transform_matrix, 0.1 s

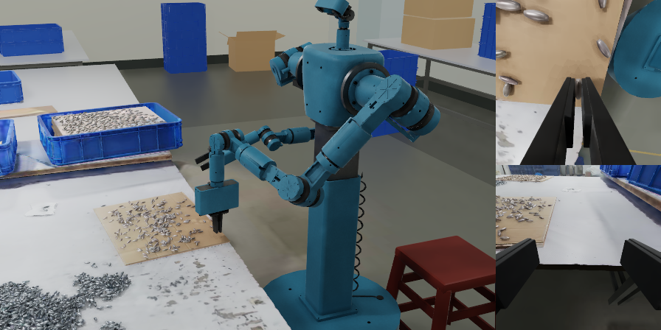R 384 -421 77, 93 0 -36, 1 -100 2, 72. L 468 74 30, 1 -1 -100, -98 -21 -1, 5. Camera 942 1677 861, -32 -88 -34, -94 34 0
right matrix: 0.361 0.012 0.932 0.384 0.023 -1.000 0.004 -0.421 0.932 0.020 -0.362 0.077; gripper: 0.072
left matrix: 0.206 -0.979 0.010 0.468 -0.979 -0.206 -0.008 0.074 0.010 -0.008 -1.000 0.030; gripper: 0.005

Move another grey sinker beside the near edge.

right matrix: 0.361 0.012 0.933 0.385 0.024 -1.000 0.004 -0.421 0.932 0.021 -0.361 0.078
left matrix: 0.147 -0.989 0.001 0.464 -0.989 -0.147 -0.011 0.073 0.011 0.000 -1.000 0.020; gripper: 0.000
